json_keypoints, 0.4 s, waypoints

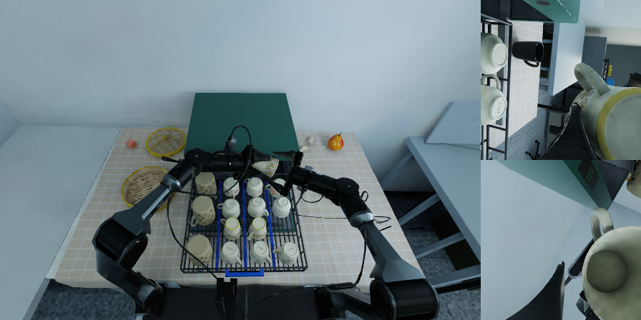R 324 -89 337, 50 85 -18, -79 37 -48, 84. L 334 -61 340, 24 -92 -31, 9 -30 95, 56. Camera -97 12 897, 62 0 -78, 2 -100 2
{"right": {"points": [263.7, -190.1, 358.8, 365.3, -107.8, 362.0, 282.4, -69.6, 311.6]}, "left": {"points": [305.9, 49.8, 377.2, 337.7, -71.9, 375.5, 330.6, -49.3, 303.8]}}

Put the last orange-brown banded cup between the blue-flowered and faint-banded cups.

{"right": {"points": [214.9, -239.1, 387.1, 311.8, -151.1, 386.2, 245.1, -140.7, 306.1]}, "left": {"points": [302.2, 44.8, 374.8, 329.1, -75.9, 363.7, 325.4, -54.4, 303.8]}}
